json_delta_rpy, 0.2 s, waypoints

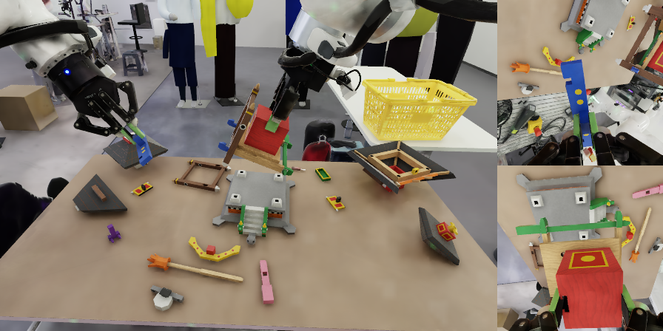R 454 -23 312, 4 36 -93, -100 8 -1, 69. L 361 245 315, -10 -62 -78, 43 -73 52, 13. Camera -101 18 577, 82 1 -57, 3 -100 2

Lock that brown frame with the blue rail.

{"right": {"position": {"x": 0.1, "y": 0.0, "z": 0.0}, "grip": 0.33}, "left": {"position": {"x": 19.2, "y": -25.5, "z": 25.3}, "rotation": {"roll": -6.3, "pitch": -3.0, "yaw": -4.7}, "grip": 0.00}}
